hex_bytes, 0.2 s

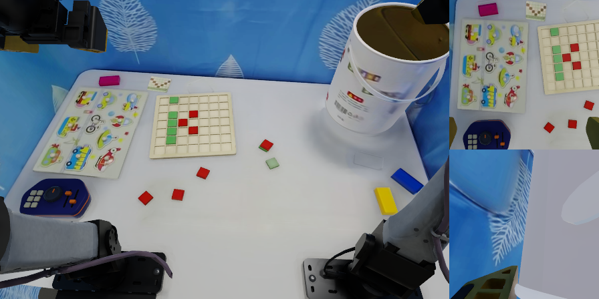R 362 278 495, -36 75 56, -69 19 -70, 8. L -249 247 359, 2 89 45, 100 -1 -4, 94. Camera 554, -1 83 55, 100 1 0

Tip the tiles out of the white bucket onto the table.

8C777A8C17448048D0FB5800800800800800800000
